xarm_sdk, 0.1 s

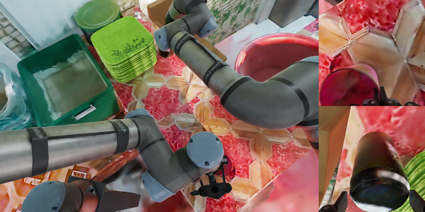R 787 192 314, 20 44 -88, -91 42 0, 87. L 206 -73 264, 5 -14 -99, -33 93 -15, 5. Camera 87 8 964, 42 18 -89, 19 -98 -10
right.set_servo_cartesian([787.0, 191.6, 313.6, 179.7, 28.9, -115.2])
right.set_gripper_position(845)
left.set_servo_cartesian([205.7, -73.1, 263.6, -171.4, 0.2, -160.3])
left.set_gripper_position(53)

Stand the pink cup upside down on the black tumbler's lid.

right.set_servo_cartesian([784.0, 186.6, 338.4, 179.8, 29.0, -115.1])
right.set_gripper_position(850)
left.set_servo_cartesian([205.7, -73.1, 266.7, -171.3, 0.2, -160.3])
left.set_gripper_position(1)
